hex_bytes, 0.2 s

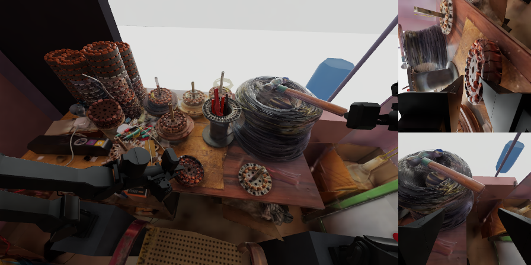R 458 281 295, 11 64 76, 99 -3 -12, 83. L -70 497 241, 75 53 41, -46 85 -25, 19. Camera 569, 0 76 65, 100 0 0

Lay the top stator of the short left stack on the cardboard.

8008008008008008000468047F78067F58117EE943
